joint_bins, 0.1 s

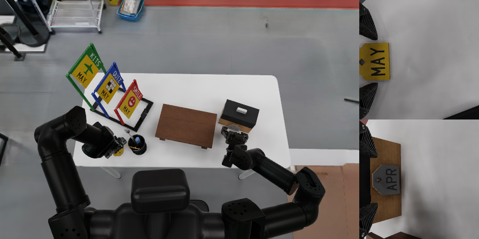R joints -45 -71 78 -112 76 0 53, 479 -359 83, 62 -19 -76, 31 95 1, 76. L joints -114 24 -168 -111 -156 -18 15, 370 282 6, 8 9 -99, 72 -70 0, 72. Camera 35 -48 1315, 37 -1 -93, 2 -100 2

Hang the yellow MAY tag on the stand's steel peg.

128 128 128 128 128 128 128 209 129 128 129 129 128 128 128 197
